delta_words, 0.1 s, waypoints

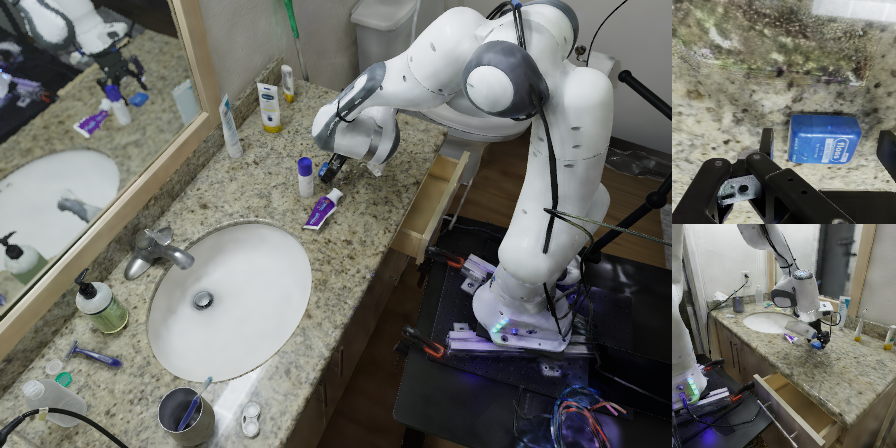R -15 984 879, -35 92 15, -39 1 -92, 78. Camera 1000, 0 81 58, 100 0 0

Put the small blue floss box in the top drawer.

R left 5 down 1 away 3 tipaway 0 close 1
